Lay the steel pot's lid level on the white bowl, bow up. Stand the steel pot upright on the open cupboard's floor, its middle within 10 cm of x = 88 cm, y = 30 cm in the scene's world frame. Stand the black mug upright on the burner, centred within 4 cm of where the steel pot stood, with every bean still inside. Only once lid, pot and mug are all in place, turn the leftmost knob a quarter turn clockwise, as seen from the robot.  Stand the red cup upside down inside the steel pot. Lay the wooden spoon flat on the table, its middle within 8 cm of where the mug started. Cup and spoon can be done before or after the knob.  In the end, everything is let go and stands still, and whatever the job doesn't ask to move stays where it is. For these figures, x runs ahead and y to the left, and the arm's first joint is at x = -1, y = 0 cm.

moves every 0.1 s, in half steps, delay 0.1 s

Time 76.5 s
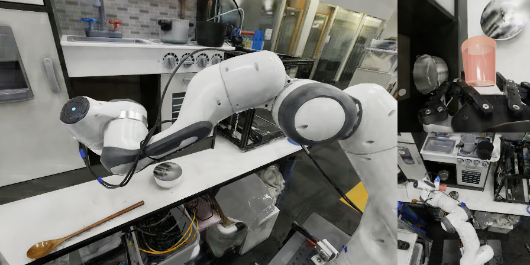C530 R441620395504581559536554424061e553536338

R517444529495564574490
R518444531495564574490
R516444532494564572490
R516444532494564572490
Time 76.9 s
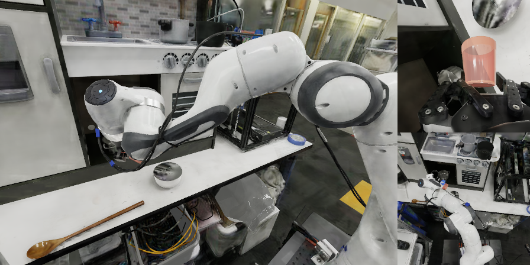C530 R442611401491581558489557419061e561527338

R506446538496564572490
R497448542496562572490
R473454554499560568490
R453460562499556565490
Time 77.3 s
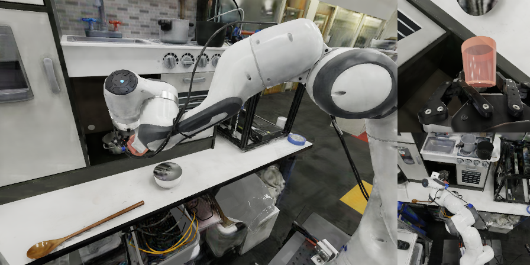C530 R443604406482578560450545426061e566522338

R423470573500552563490
R393476586502550562490
R377484589503546555490
R371492590503542550490
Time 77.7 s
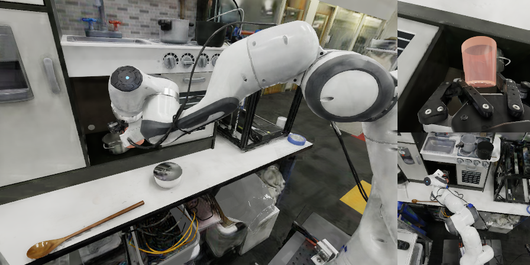C530 R437598416476572565418520447061e563525339

R389498572505532540490
R408502553504524529490
R433500532505516518490
R453496517504510512490
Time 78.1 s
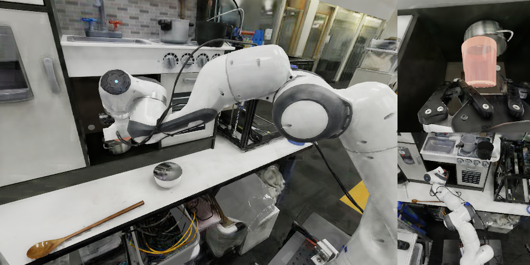C530 R426598426472568568408503460061e555536343

R464494509503506505490
R473494505504506503490
R478496505
R479498502
